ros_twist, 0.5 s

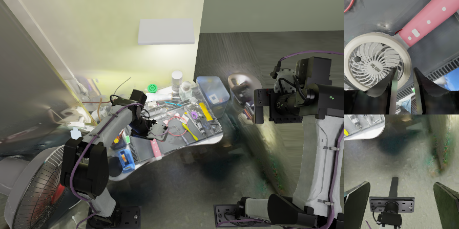R 273 -296 305, 47 1 -88, 1 -100 -1, 87. L 323 136 66, -6 -34 -94, -93 35 -7, 22. Camera -11 14 860, 48 0 -88, -2 -100 -1

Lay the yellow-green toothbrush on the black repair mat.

right_twist: {linear: {x: 0.000, y: 0.000, z: 0.000}, angular: {x: 0.00, y: 0.00, z: 0.00}}
right_gripper: {position: 0.087}
left_twist: {linear: {x: 0.024, y: -0.118, z: 0.023}, angular: {x: 0.04, y: -0.05, z: -0.33}}
left_gripper: {position: 0.022}
